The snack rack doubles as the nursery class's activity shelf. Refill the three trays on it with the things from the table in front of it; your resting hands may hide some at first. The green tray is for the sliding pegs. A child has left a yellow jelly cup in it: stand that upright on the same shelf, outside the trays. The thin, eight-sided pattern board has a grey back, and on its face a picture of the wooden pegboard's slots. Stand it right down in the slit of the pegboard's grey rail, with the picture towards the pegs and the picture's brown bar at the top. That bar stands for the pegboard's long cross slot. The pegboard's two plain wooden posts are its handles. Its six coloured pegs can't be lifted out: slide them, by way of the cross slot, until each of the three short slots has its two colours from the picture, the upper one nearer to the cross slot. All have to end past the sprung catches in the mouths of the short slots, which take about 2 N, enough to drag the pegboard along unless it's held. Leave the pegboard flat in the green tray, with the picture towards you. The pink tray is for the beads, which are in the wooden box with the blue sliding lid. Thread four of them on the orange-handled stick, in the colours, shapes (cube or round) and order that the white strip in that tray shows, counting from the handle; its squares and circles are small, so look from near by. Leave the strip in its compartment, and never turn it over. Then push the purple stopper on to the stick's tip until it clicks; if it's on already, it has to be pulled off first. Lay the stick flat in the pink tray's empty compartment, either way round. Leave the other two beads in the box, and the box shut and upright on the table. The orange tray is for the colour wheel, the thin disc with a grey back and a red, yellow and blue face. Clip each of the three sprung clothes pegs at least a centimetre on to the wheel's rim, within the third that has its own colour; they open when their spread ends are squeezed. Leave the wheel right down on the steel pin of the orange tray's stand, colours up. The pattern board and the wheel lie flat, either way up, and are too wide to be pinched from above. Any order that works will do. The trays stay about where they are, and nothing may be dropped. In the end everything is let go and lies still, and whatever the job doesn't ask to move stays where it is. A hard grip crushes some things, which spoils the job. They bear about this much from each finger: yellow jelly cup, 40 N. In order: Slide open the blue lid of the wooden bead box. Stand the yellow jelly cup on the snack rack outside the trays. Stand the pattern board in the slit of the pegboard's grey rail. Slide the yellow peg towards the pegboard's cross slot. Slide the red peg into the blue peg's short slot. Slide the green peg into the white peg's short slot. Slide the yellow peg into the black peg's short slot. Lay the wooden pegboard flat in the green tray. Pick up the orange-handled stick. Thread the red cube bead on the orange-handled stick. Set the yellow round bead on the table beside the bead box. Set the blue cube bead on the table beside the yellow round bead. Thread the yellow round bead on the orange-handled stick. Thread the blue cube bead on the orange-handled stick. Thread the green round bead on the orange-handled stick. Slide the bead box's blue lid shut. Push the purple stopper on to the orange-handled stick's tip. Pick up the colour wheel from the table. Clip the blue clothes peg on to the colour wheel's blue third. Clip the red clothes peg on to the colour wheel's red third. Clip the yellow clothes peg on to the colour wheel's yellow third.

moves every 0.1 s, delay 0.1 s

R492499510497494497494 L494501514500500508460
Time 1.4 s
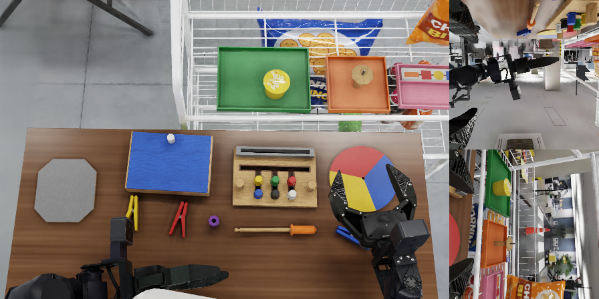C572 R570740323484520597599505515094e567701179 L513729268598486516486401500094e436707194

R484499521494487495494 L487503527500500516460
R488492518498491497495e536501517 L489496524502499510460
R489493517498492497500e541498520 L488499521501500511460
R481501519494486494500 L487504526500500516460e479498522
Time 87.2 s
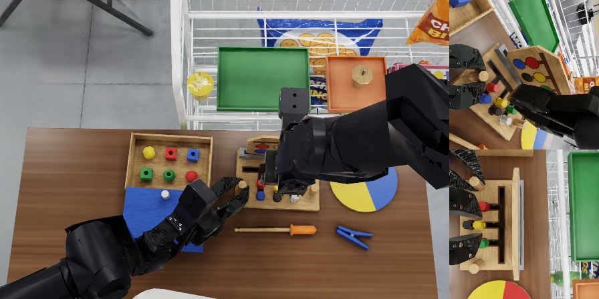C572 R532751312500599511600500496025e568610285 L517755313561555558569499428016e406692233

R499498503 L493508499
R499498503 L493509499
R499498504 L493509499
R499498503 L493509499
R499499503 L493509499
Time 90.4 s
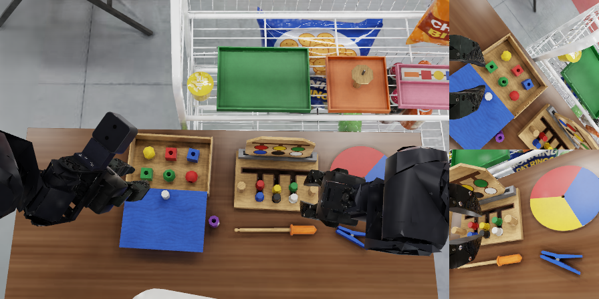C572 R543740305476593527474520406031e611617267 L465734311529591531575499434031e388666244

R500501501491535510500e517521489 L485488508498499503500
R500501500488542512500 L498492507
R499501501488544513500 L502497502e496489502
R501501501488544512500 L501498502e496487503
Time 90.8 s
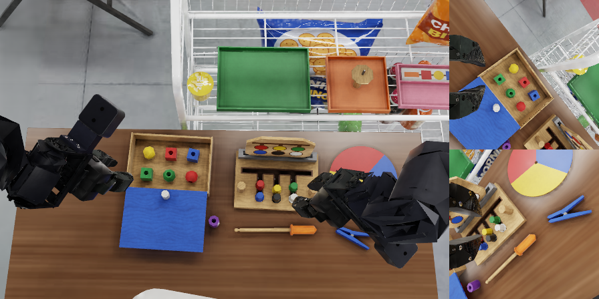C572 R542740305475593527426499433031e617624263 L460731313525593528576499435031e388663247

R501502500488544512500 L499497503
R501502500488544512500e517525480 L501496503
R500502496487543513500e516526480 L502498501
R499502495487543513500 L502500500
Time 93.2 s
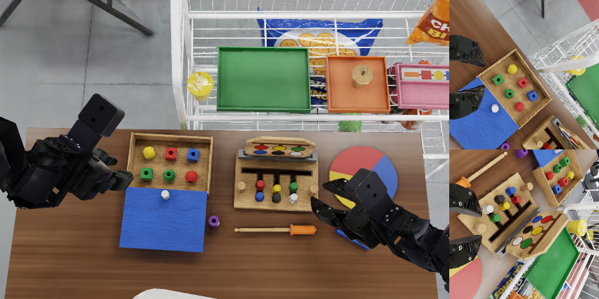C572 R550747307453574549569496572031e634651227 L460730313524593529576500435031e386654248

R508510496501503505500
R507509496501503506500
R507509496501503506500
R505508496500502503500
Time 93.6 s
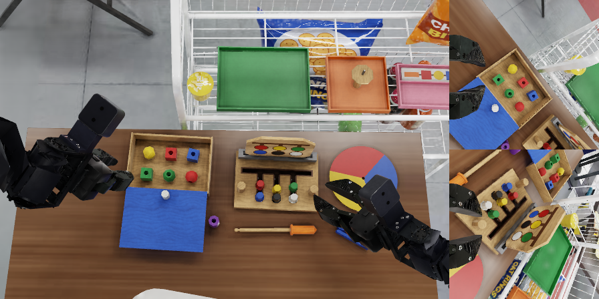C572 R552748307449567554572499569031e634651225 L460730313524593529576500435031e386654248

R503506496
R500502498
R500502498
R500502498
R499501498
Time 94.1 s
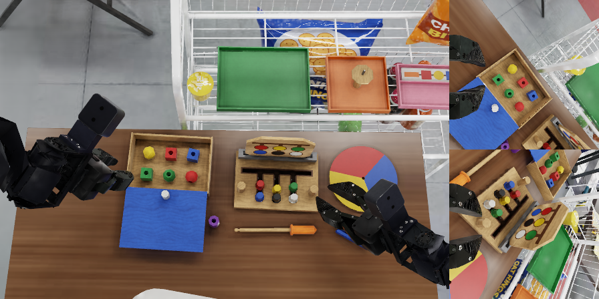C572 R553750307449567555573500568031e634651224 L460730313524593529576500435031e386654248

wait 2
R496504500
R492507500
R489513507
R487517513
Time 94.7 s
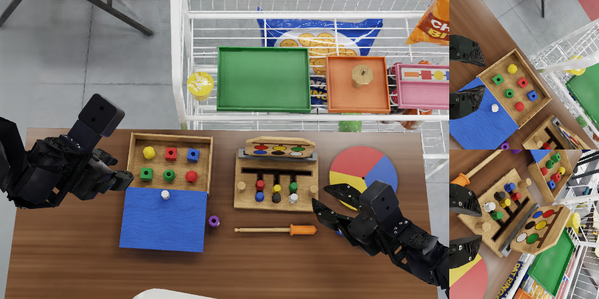C572 R551752307449567554573501568031e633654225 L460730313524593529576500435031e386654248

R492510511
R497503506
R500500503501500500469
R499499502500500500469
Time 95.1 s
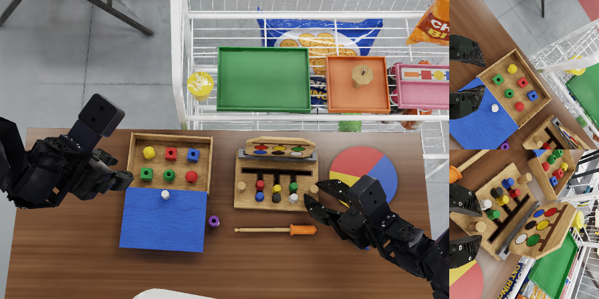C572 R548756310449567554573501568027e631660227 L460730313524593529576500435031e386654248

R500500501500500500478
R500500500500500500484
R500500500500500500484
R500500500500500500484
R500482502
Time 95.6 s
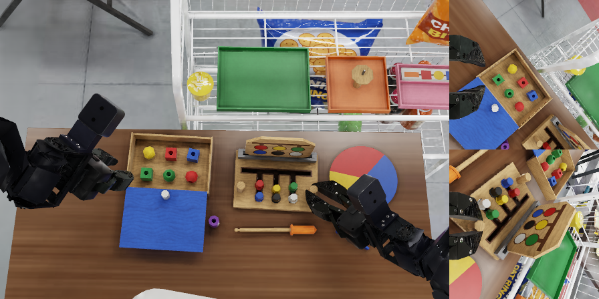C572 R548756310449567554573501568016e631659227 L460730313524593529576500435031e386654248

R500463505
R496464522
R493477535
R494485534
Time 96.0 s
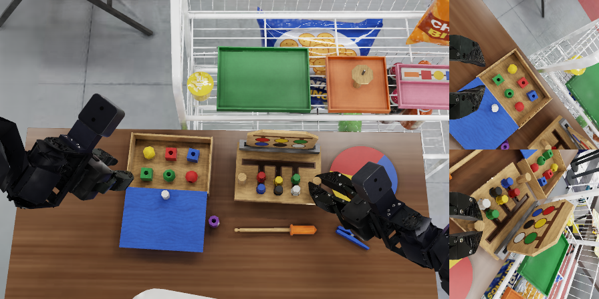C572 R548747314449568553573501568016e632656228 L460730313524593529576500435031e386654248

R496488537501499500490
R495491539
R495491541
R495491540
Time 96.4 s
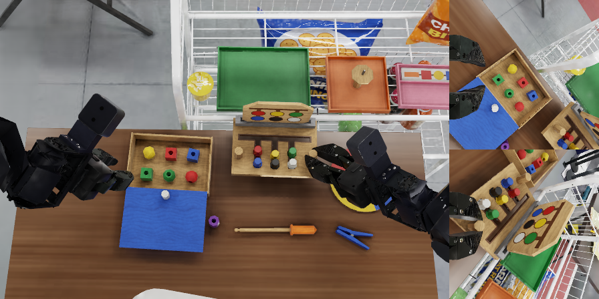C572 R546745327449568552572502569016e628661234 L460730313524593529576500435031e386654248

R495492540
R495491540e483517518
R495491540501499501490e482516519
R495491540
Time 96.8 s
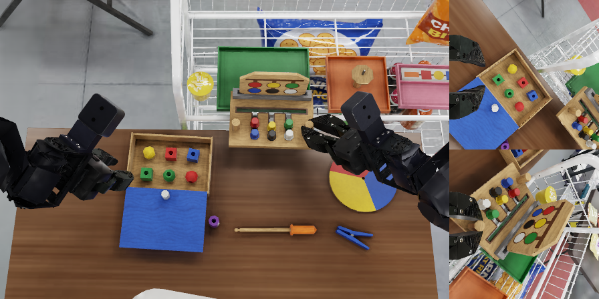C572 R545744341448568552572502570016e622667242 L460730313524593529576500435031e386654248

R497491540
R496492538
R496494533
R497494528
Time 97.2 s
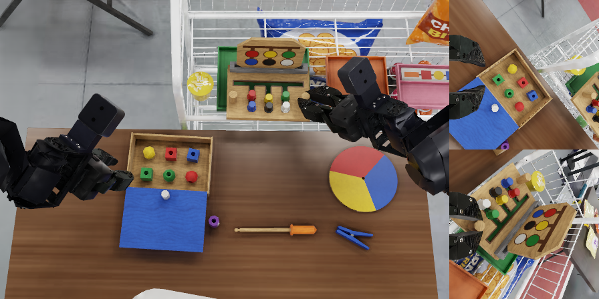C572 R544743356448568552572502570016e615671251 L460730313525593529576500435031e386654248

R497494524
R498495516
R498499512
R499503510500499500490
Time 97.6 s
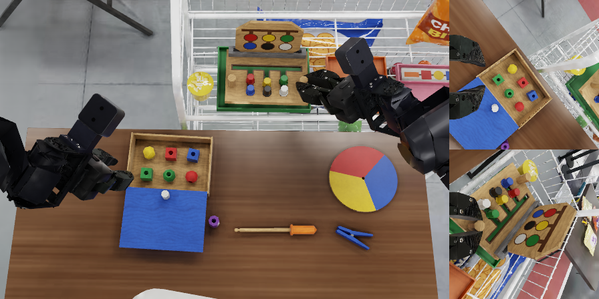C572 R543742363448568552572502570016e610672256 L460730313525593529576500435031e386654248

R497502509
R498500509
R498500508
R498501508
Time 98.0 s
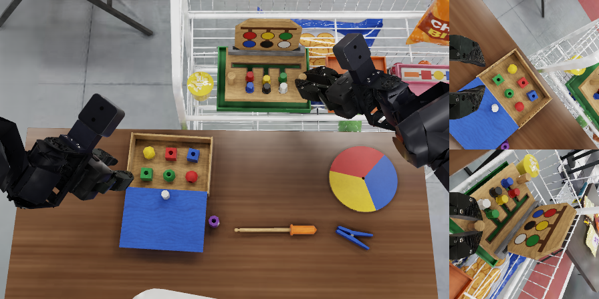C572 R543745366448568551571502570016e607672259 L460730313525593529576500435031e386654248

R498501508
R498499506
R499497504
R498496503
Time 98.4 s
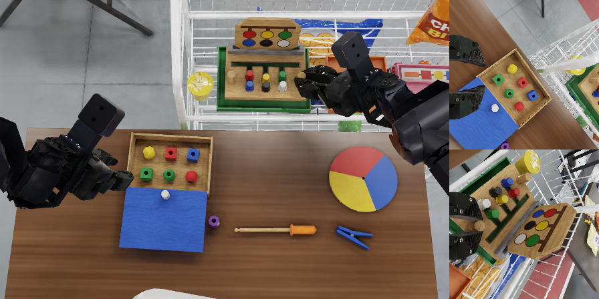C572 R543747367448568551571502570016e606673260 L460730313525593529576500435031e386654248

R498496503
R498496503
R499497502
R499498501
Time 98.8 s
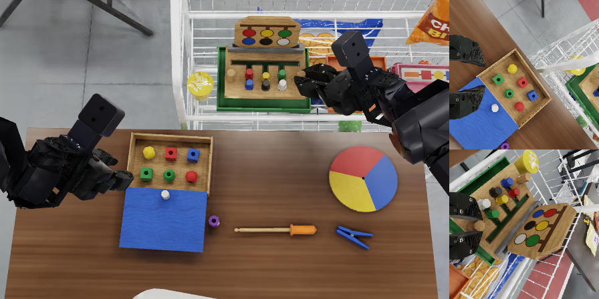C572 R543746368448568551571502570016e606673260 L460730313525593529576500435031e386654248

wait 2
R499503499
R499507497
R500513496
R501516497
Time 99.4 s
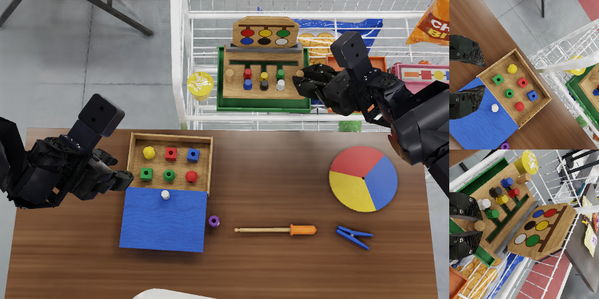C572 R542747368447567552571502570016e605674260 L460730313525593529576500435031e386654248

R501516498
R501516498
R501511498499500500516
R501507497499499500516
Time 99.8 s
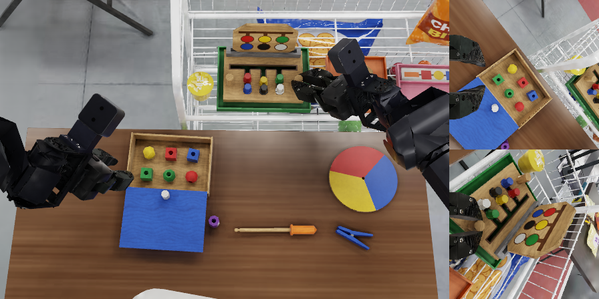C572 R542752368447567552571502570017e604675260 L460730313525593529576500435031e386654248

R502503498500500500514
R503504498499500499507
R509492490499500499507 L506505505498494501500
R515480483499499499505 L512510510497488502500
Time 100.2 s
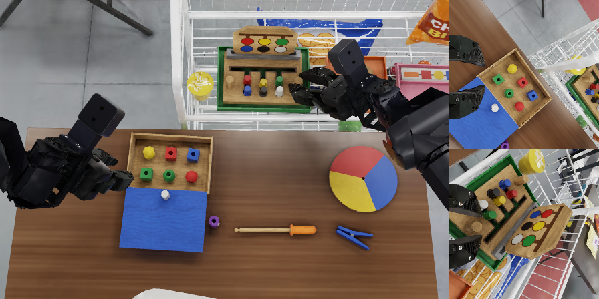C572 R542751367446567551570502571031e604675259 L460730314523593529578500437031e386655249

R514478485 L516510508496490500500
R507489476499495496500 L514510508496491500500
R504497465497491493500 L512510512497489501500
R503499465497491493500 L514510509497489501500
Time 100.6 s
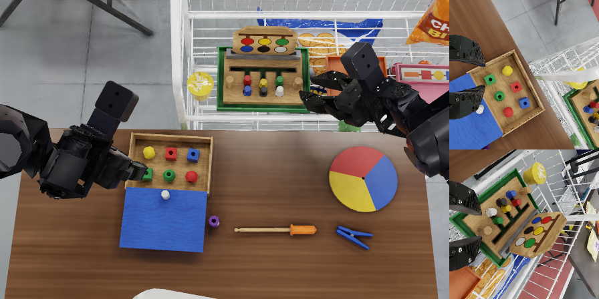C572 R546744359447570547567501574035e613670255 L465734318517594528587499451031e392658255

R501500467498491493500 L514510508497489501500
R500503463497489492500 L515512509496489501500
R500503465497489493500 L514512508496490501500
R500502466498490493500e508496492 L514511508497489501500
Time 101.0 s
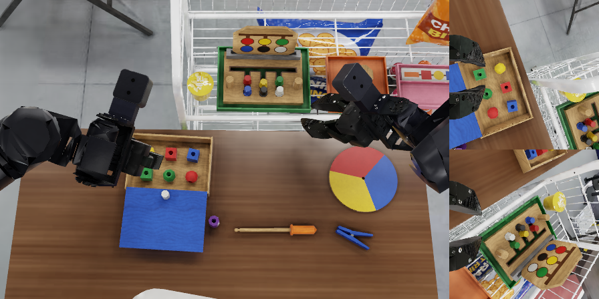C572 R546744345448577537555497583035e618666251 L470738322510596526594499467031e399662260

R501504464497489492500e508496491 L514512509497488501500
R499504465497490494500 L514511507496490500500
R501503467498491493500 L514511507496490501500
R502503463497489492500 L514512509497488501500
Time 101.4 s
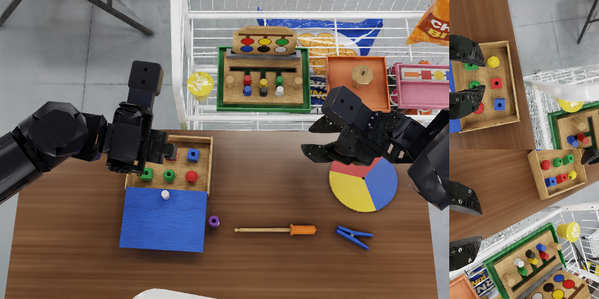C572 R545745331451583527542495591035e621663249 L474742327505597523599499483031e406666264

R500502467497490493500 L515511507497490501500e518501512
R501503467498490493500 L508507503498495501500e509494509
R501503464497489492500 L502500502
R501503466497490492500
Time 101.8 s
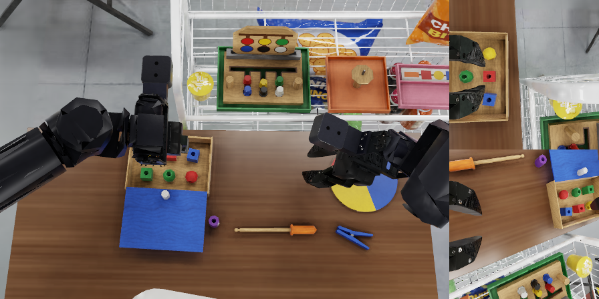C572 R545746317457589517527495596035e623660248 L479745329501598521600500494031e411666268

R500502467498490493500
R501503465497490493500
R501503467497491493500 Le498492503
R501501481499495496500 Le498490504
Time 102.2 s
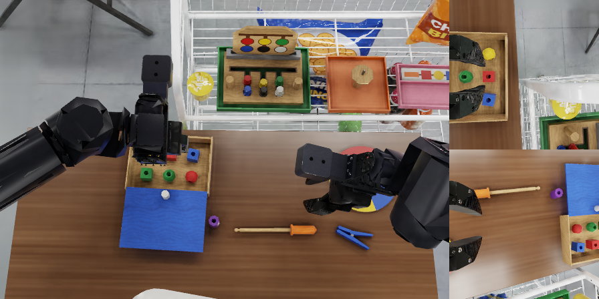C572 R545746304465593507513497599035e624658248 L479745329501598521600500495031e411666268

R501501484499496497500
R503502483499495496500
R501502482498495496500
R502502486498496497500
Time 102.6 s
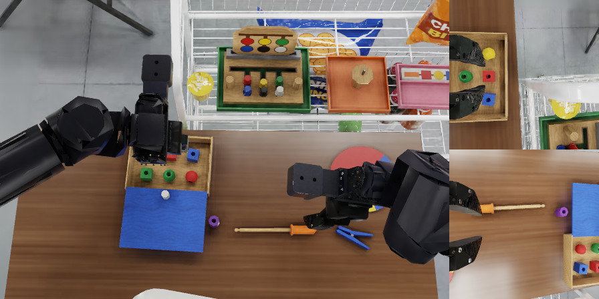C572 R545747297469595503505498600035e624657248 L479745329501598521600500494031e411664269

R500501489499497498500e500504498
R500501490499498498500e500504498 Le498491504
R499502489499498499500 Le498490504
R500502490499498498500
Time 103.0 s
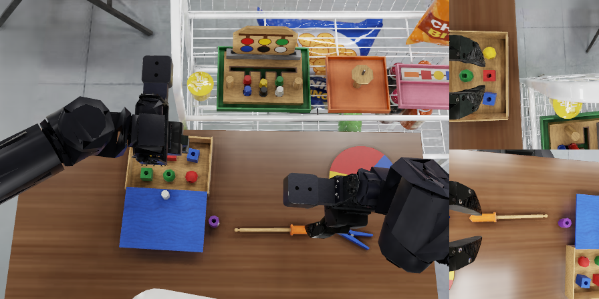C572 R544747293472596501501499600035e624658248 L479745329501598521600500494031e411663269

R502502490499498498500
R500501492499498499500
R501501495
R502501498
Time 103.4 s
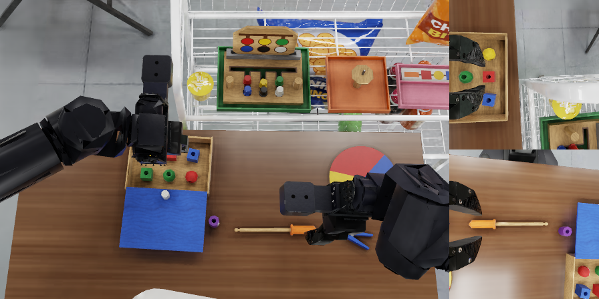C572 R544747290473596499499500600035e624658248 L478745329501598521600501494031e411662270

R502501499
R502501499
R502501499
hold
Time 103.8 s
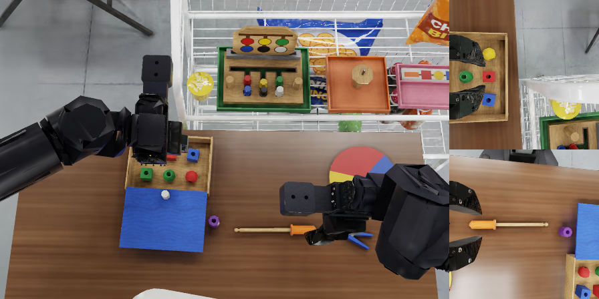C572 R544747290473596499499500600035e623658248 L478745329501598521600501494031e411662270

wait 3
R500511499 L501511501
R500521498 L502522502
R500532496 L501532499
R500536498 L501536498
R500524497 L500524498
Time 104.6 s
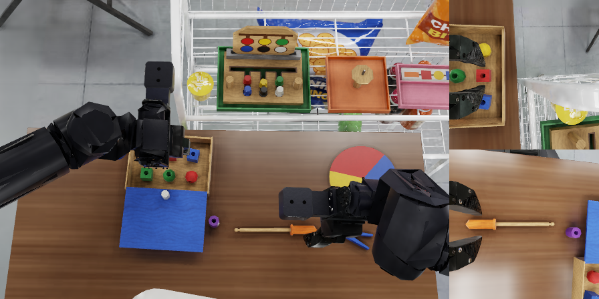C572 R545756290473596500498500600035e623661248 L479754330501598521600500495031e413664270

R500510498 L501510497
R498504500 L501504500
R499503500501499500465 L501503500500501499469
R499502499500499500465 L501502499500501500469
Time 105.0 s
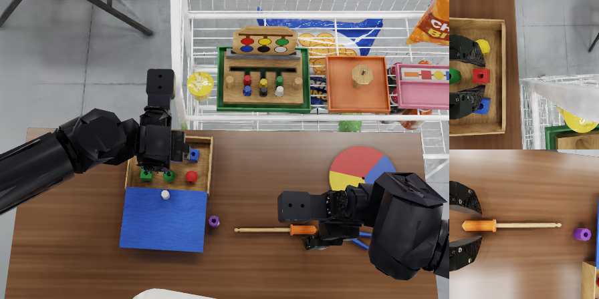C572 R545760290474597499498500600030e622663248 L479759329501598521600500494028e414666270

R499501500500500500474 L500501500500500500477
R499500500500500500485 L500501500500500500480
R499500500500500500485 L500501500500500500480
R499500500500500500485 L499501500500500500480
R499482500 L500482499
R499463500 L500463499
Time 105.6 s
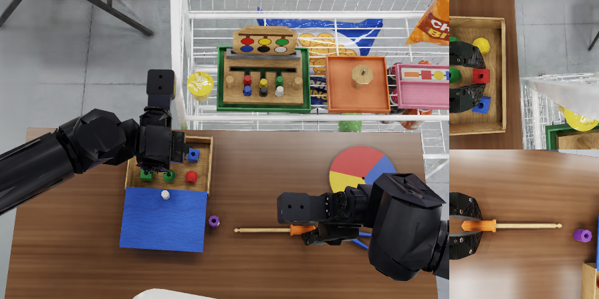C572 R545760289474597499498501600016e622662248 L479758329501598520600500494021e413665269

R495452506496500505490 L506454496501501492490
R492452507492500509490 L509457489501501485490
R494457512490500510490 L506466484500500483490
R493461511489500511490 L508472483500500482490
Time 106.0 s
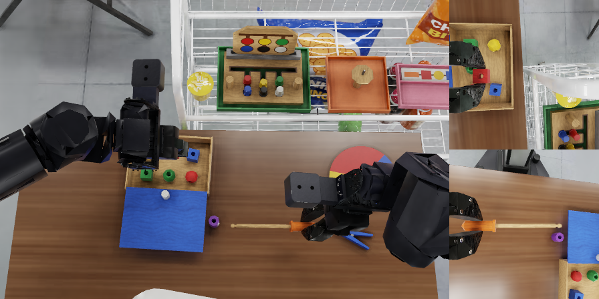C572 R542742289466593488497511599016e624656248 L482742325516597520599485493021e404661265

R494463512489501511490 L508476482499500482490e475502473
R494463511488501511490e498500504 L508476482499500482490e477502473
R494464511488501511490e496503506 L508477482500500482490
R491464509487500512490 L507477482500500482490
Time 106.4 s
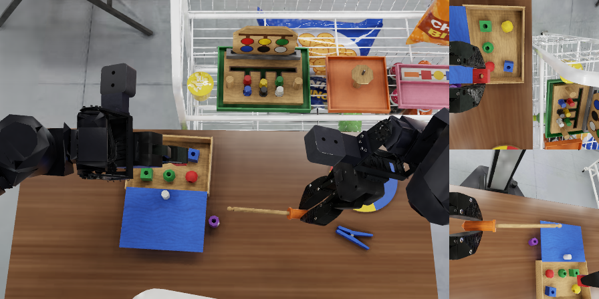C572 R539727291451582472493528596016e624654250 L486731318541589519591459493021e393660255

R495479507493500507490 L507477482500500482490
R499494507 L507477482500500483490
L508477482499501483490
L508477482499501482490
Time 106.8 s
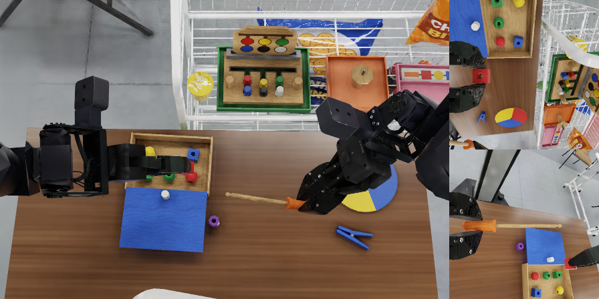C572 R538720293444575465490536593016e623654251 L490720311564575518577436493021e385658245

L507477482500500482490
L507478481500500483490
L507480483499500485490
L506483486499500487490
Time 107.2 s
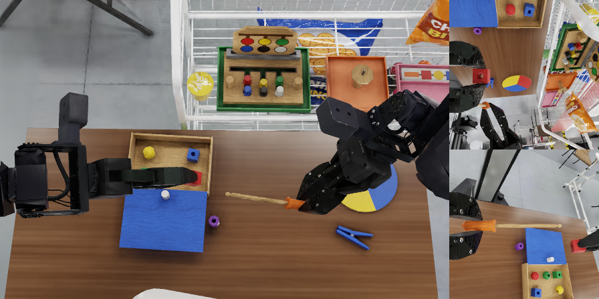C572 R538720294444575465490536593016e623654251 L494710303582555517557418493021e381656237

L505486488500500489490
L507492491500500493490
L508496494500500495490
L509496495500501496490
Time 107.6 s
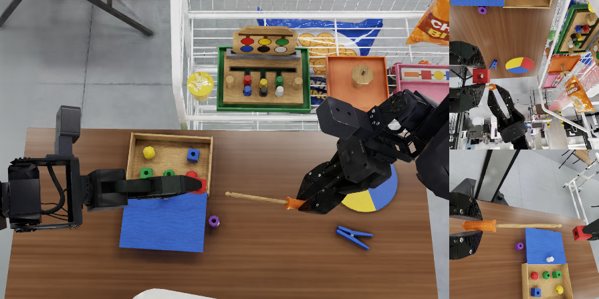C572 R538720294444575465490535593016e623654251 L496705299589543517544411494021e379655234

L508498495500501497490
L509497496500500496490
L508498496500500497490
L508498495500501497490
